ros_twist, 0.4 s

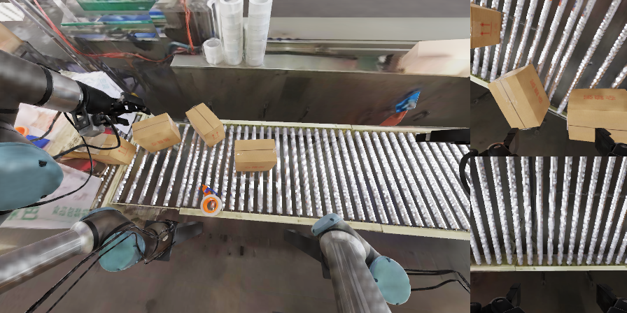R 376 -489 403, 46 3 -89, -1 100 2, 88. L 427 397 380, 41 -11 -91, -33 91 -26, 88. Camera 148 27 740, 39 6 -92, 8 -100 -4

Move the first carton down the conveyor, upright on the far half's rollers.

right_twist: {linear: {x: 0.000, y: 0.000, z: 0.000}, angular: {x: 0.00, y: 0.00, z: 0.00}}
right_gripper: {position: 0.088}
left_twist: {linear: {x: 0.038, y: -0.177, z: -0.098}, angular: {x: -0.36, y: 0.34, z: 0.64}}
left_gripper: {position: 0.088}
